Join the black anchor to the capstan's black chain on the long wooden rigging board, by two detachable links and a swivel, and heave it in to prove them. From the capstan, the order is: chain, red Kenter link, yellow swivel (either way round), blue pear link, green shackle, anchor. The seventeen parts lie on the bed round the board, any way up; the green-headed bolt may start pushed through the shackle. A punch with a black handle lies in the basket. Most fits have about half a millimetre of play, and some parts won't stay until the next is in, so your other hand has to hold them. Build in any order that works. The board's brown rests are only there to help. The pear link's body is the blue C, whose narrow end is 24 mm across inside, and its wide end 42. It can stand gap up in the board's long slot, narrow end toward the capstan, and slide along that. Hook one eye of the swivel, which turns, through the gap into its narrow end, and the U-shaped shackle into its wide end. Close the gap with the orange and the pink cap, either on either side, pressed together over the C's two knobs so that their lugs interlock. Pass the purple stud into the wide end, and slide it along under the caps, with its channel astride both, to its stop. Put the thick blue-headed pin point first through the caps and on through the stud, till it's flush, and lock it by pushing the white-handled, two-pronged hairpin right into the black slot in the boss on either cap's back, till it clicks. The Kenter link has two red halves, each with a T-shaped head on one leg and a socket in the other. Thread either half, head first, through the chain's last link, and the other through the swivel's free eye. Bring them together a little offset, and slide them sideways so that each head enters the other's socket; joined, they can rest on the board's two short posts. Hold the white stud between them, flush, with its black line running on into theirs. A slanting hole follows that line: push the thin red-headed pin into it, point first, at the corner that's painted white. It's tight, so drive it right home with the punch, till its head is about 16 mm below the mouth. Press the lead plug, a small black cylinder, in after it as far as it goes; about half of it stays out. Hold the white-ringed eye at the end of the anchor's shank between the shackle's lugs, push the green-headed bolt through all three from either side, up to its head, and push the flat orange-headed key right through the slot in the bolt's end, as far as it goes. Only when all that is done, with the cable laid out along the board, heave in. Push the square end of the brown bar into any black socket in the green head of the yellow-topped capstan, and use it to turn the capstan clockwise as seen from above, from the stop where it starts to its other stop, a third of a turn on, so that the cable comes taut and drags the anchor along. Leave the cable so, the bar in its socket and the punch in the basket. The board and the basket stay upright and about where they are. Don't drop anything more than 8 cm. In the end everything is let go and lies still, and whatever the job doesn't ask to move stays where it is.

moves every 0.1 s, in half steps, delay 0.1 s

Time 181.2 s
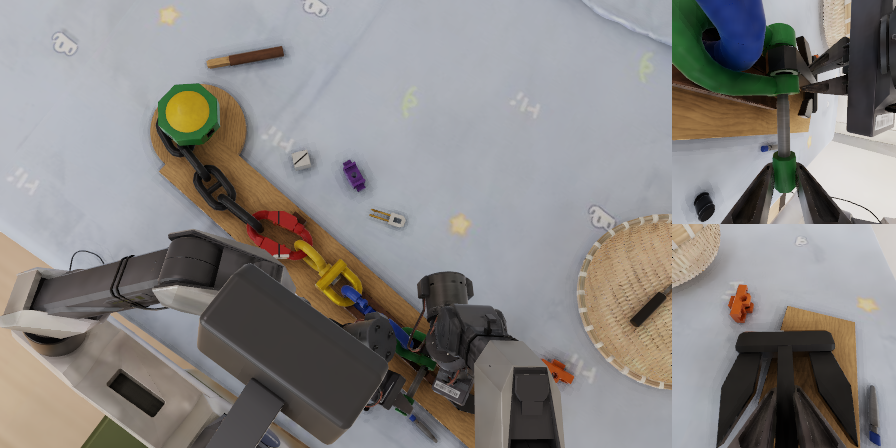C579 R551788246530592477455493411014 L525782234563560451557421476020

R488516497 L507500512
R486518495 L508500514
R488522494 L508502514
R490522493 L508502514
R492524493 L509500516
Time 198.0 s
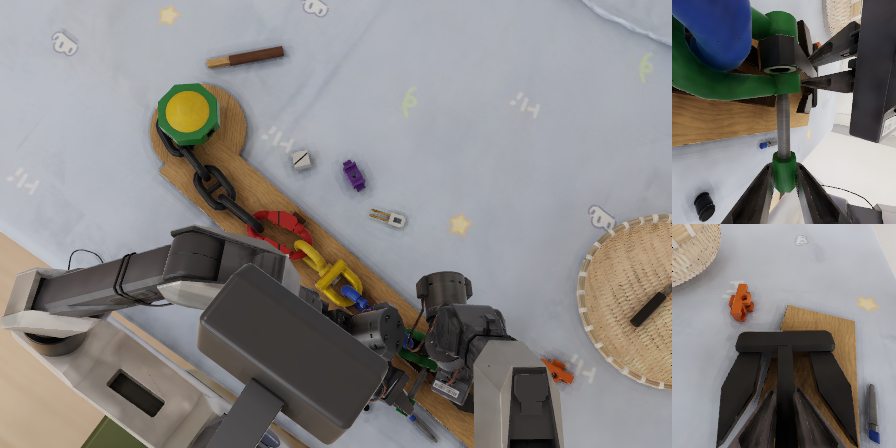C579 R551788246530593477455493411014 L525782233558558443556421475020

R499514491 L504500505
R495512494 L504500505
R494512495 L504500505
R491514494 L505500506
R489516495 L505500506
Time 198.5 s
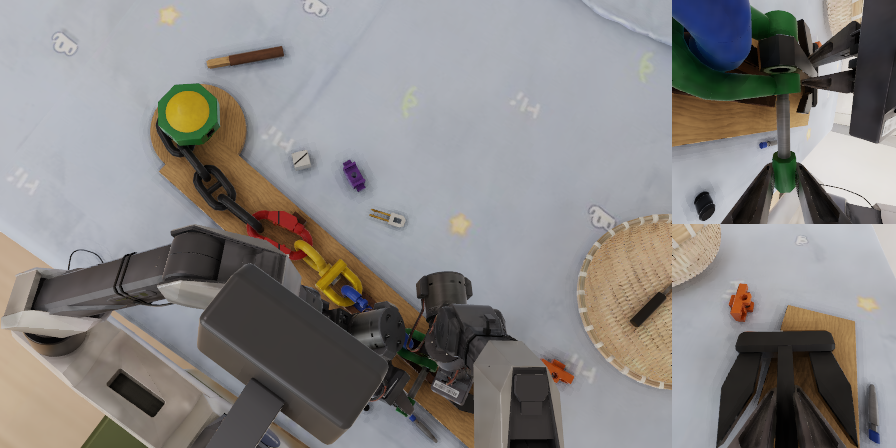C579 R551788246530593477455493411014 L525782233557558443556421475020

R488520494 L506500508
R488522494 L506500508
R492524493 L506500508
R494524492 L507500510
R497524492 L507500510
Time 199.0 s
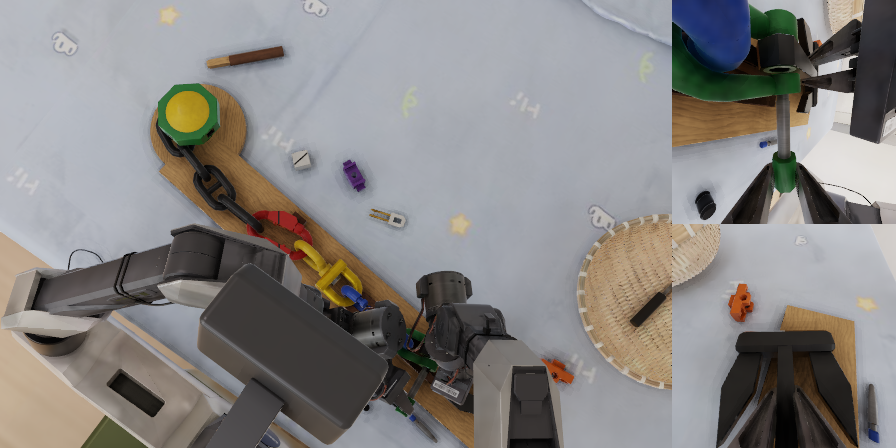C579 R551788246530593477455493411014 L525782233557558442556421475020

R499522491 L508500511
R497518492 L508500511
R497516492 L509500513
R495518494 L509500513
R494518495 L509500513
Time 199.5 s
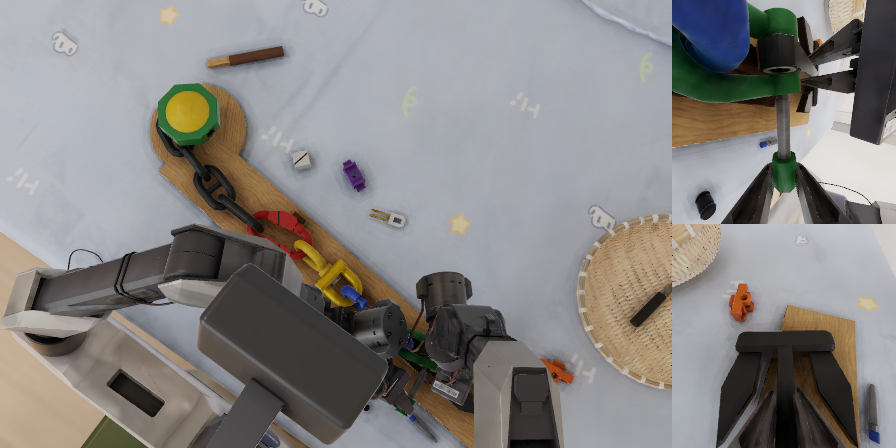C579 R551788246530593477455493411014 L525782233556558441556421475020

R494518495 L509500513
R494518492 L509500513
R494518492 L508500514
R494518492 L508500514
R494518492 L509500513
R494518492 L509500513
R494518495 L508500514
R494518495 L508500514
R494518492 L509500513
R494518492 L505502511502498499490
R494518492 L502502506
R494518492 L500502503500500500490
R492518493 L498504501
R494518495 L498504501
R494518495 L498504501
R494518492 L498504501
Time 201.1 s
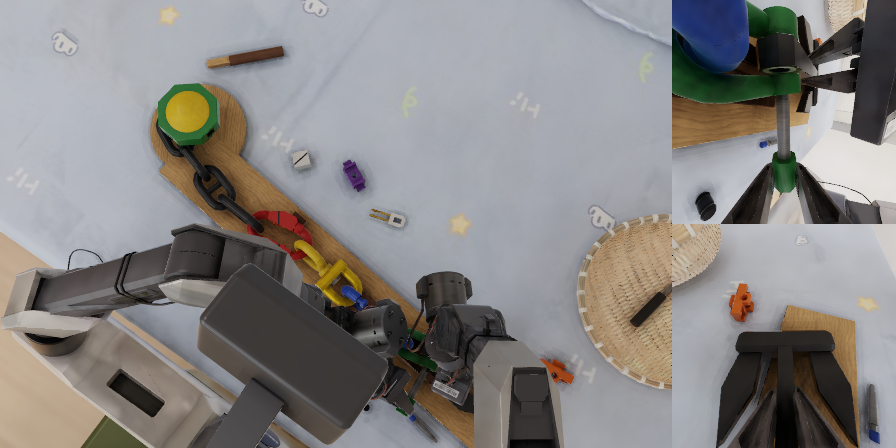C579 R551788246530593477455493411014 L525782233556558441555421475020

R494518492 L498504501
R494518492 L498504501
R494518492
R494518492
R494518495
R494518495 L496502498500502503490
R494518492 L495502496
R494518492 L495502496
R494518492 L496502495
R494518492 L495502496
R494518495 L495502496
R494518495 L495502496
R494518492 L495502496
R494518492 L498500497
R494518492 L498500497
R494518492 L498500497
